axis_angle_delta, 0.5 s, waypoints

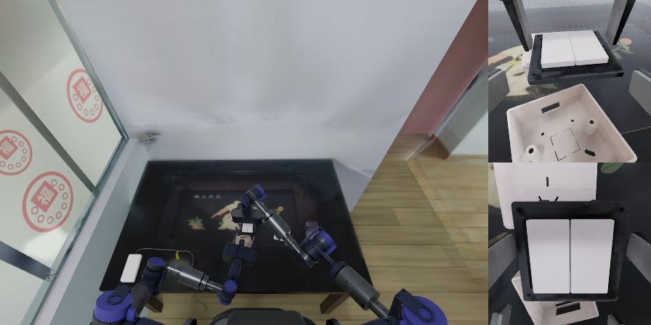R 561 41 85, 13 -2 -99, -8 -100 1, 83. L 490 58 80, 91 -19 -37, -21 -98 0, 90. Camera -83 25 1316, 67 3 -74, 1 -100 -3

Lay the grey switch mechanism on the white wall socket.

right position: 0.0 0.0 -0.1; rotation: -0.41 -0.84 0.35 0.1; gripper: 6.8
left position: 0.6 -0.2 -0.1; rotation: -0.11 0.76 0.64 0.4
